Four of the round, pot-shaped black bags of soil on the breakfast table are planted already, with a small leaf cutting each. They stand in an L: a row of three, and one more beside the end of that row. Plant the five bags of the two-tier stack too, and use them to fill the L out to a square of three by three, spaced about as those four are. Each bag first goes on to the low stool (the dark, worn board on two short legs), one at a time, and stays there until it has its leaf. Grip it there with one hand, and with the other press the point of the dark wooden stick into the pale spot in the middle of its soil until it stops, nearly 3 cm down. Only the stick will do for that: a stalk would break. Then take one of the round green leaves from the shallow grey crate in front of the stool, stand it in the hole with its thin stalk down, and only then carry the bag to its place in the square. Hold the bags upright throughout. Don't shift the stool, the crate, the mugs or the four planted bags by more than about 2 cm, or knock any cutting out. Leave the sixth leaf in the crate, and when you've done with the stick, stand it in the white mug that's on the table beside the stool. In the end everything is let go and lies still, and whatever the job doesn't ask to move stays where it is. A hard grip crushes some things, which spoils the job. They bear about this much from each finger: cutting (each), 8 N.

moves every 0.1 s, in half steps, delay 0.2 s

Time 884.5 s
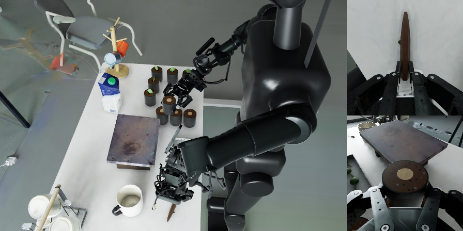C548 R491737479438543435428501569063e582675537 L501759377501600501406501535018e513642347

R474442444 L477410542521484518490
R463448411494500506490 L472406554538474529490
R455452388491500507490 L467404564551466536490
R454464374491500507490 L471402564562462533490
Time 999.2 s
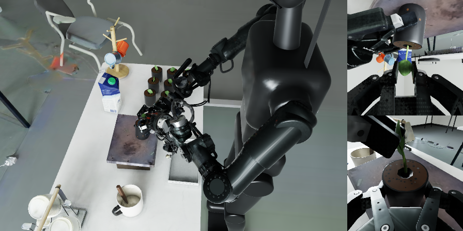C548 R463734440435532431427500569063e554683513 L470714444450553568421503439027e532680348

L494522496
L498518498
L500510500
L502504500
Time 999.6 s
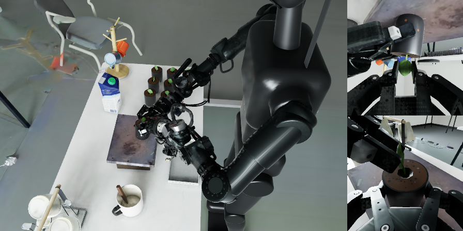C548 R463734440435532431427500569063e554683513 L469718443449554568421502439027e531679347

hold
hold
L500500500502500500517
L500500500502500500517
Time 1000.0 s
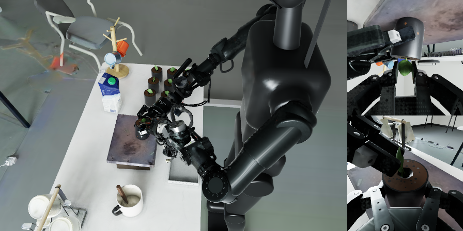C548 R463734440435532431427500569063e554683513 L469719443450554567421503439027e531679347

L500500498500500500511
hold
L507486489
L516472477
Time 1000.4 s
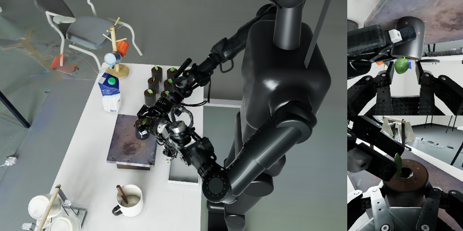C548 R463734440435532431427500569063e554683513 L469719443450553568421503439043e532679346

L523462468
L525458462e504470450
L528454456e502462444
L528450454
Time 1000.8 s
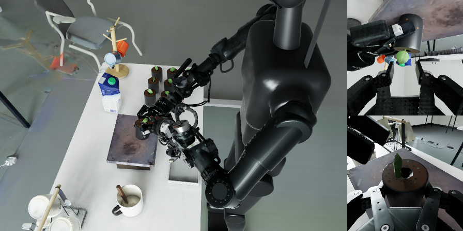C548 R463734440435532431427500569063e554683513 L473714439450553568421504439043e533677341

L521462464
L514476475
L505490486e497480484
L502498494e495484492
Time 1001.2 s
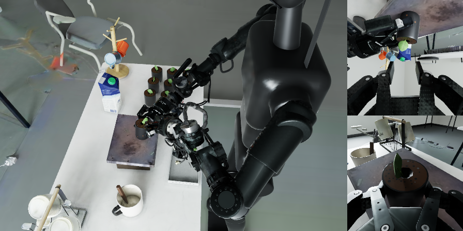C548 R463734440435532431427500569063e554683513 L478705432450553568421503439043e534672333

hold
hold
hold
hold
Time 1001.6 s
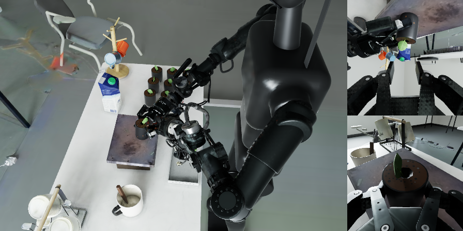C548 R463734440435532431427500569063e554683513 L478705430450553568421503439043e535669330

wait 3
R500490500 L501498488
R500478500 L504496476
R505460508 L510494453500498502517
R511444515498502502490 L513492435502496502517
R523450538498510502490 L514494425502494502510e541454441
R536458553498516502490 L512494423500494502500e542448445
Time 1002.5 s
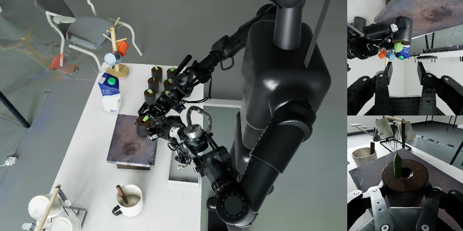C548 R465730442435534432427500569063e557682517 L480703425449552568421503439054e538666325

R548476572500530500490 L514496423500494500500
R554480583500540500490 L514494425500494500500
R562490583500542498490 L514498427500496500500
R559492585498544498490 L514496429500496502500
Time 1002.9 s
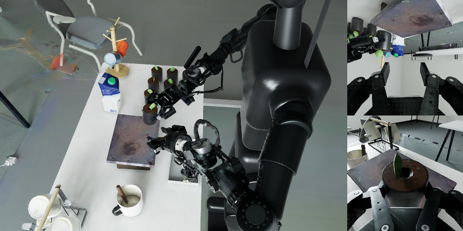C548 R472725456424535445441499581063e569680528 L483700410445550567423503436060e547657315

R558496583498544498490 L510500445
R557500585498546496490 L509502463
R558504583498546496490 L503500482
R556506583498546498490 L501502492
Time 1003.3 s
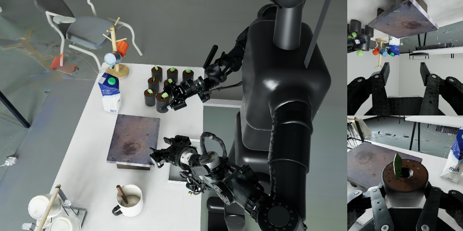C548 R484726475412539473470499595063e587680532 L485699399444549567425503434060e554648309

R556510583496546498490e590516457 L500500500
R554514581496546498490e595520439
R554524583496544498490
R550526578496538500490
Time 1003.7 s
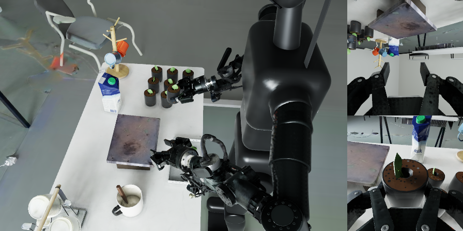C548 R496729493409542503502499600063e602681528 L485699397444549566425503434060e555646309

R539532563496524500490
R530540549498514500490
R516552529500508502490e520514455
R505564514e511526441
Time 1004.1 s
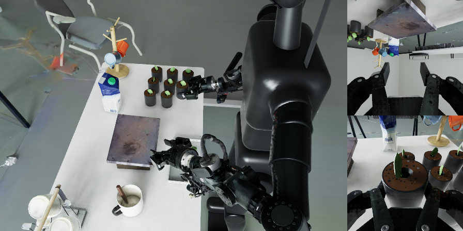C548 R506737508413544521524500597063e614683519 L485699397443549566425502434060e555646309

R502564504
R498556504
R490538499
R490530497e488518471
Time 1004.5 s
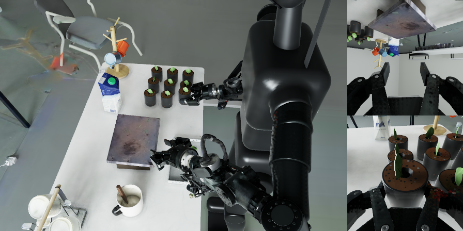C548 R509751511414544524526499597063e615686512 L485699397444549566425502434060e555646309

R488518497e492514473
R492512501
R490500499
R494498500
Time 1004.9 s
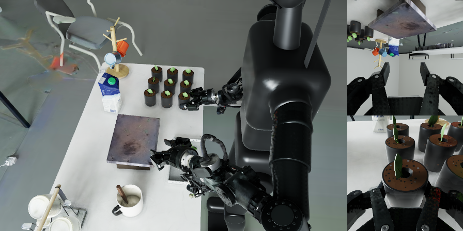C548 R508758511413544523526500597063e612689508 L485699397444549566425502434060e555646309

R496498500
R496498500
R496498500
R496498498
hold
R498498500500500500514
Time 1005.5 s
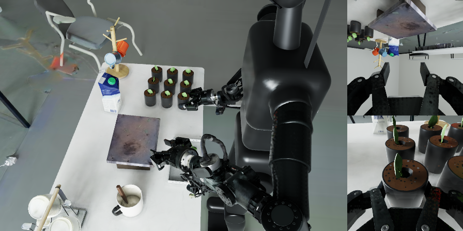C548 R508758511413543524526500597063e612689507 L485699397444549566425502434060e555646309

R500498500500500500509
R500496500500500502506
hold
R504496498
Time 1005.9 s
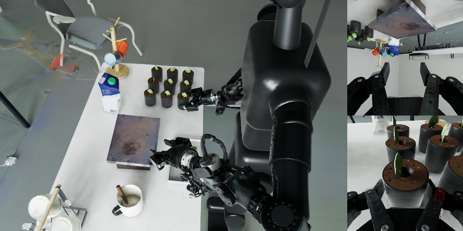C548 R507758511413543524526500596072e612689507 L485699397444549566425502434060e555646309

R508494499
R525482494
R541470491
R553462486
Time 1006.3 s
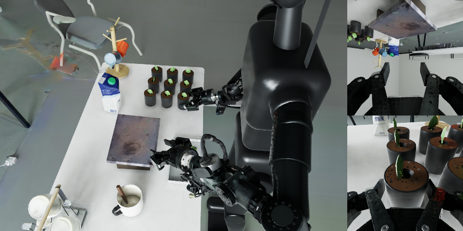C548 R508756510413542524526501596072e613689507 L485699397444549566425502434060e555646309

R555458486e561464487
R547440490e566458483
R539422493
R522418496
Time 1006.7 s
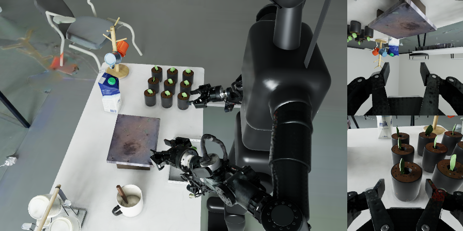C548 R518748507413543523526500597072e623683507 L485699397444549566425502434060e555646309

R516424499
R508446501e532474478
R506466500e525484468
R506486502
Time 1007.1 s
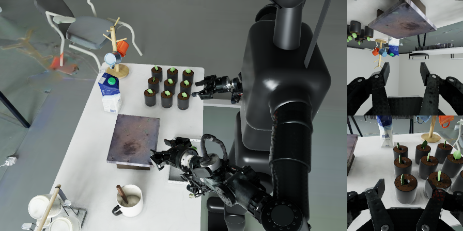C548 R522733506413543523526500597072e632675506 L485699397444549566425502434060e555646309

R502494502
hold
hold
hold
